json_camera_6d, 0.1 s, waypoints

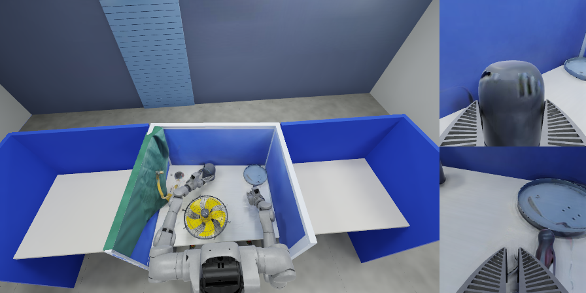R 231 361 1502, -17 -8 98, 96 -22 15, 18. L -101 217 1566, 54 -34 77, 81 44 -38, 101. Camera 1421, -3 -63 -77
{"right": {"position": [0.231, 0.361, 1.502], "rotation": [-0.207, -0.971, -0.118, 0.963, -0.224, 0.151], "gripper": 0.018}, "left": {"position": [-0.101, 0.217, 1.566], "rotation": [0.211, -0.829, -0.518, 0.814, 0.442, -0.377], "gripper": 0.101}}

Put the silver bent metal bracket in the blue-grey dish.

{"right": {"position": [0.233, 0.362, 1.504], "rotation": [-0.202, -0.972, -0.119, 0.966, -0.218, 0.142], "gripper": 0.006}, "left": {"position": [-0.109, 0.230, 1.566], "rotation": [0.215, -0.830, -0.515, 0.814, 0.443, -0.374], "gripper": 0.096}}
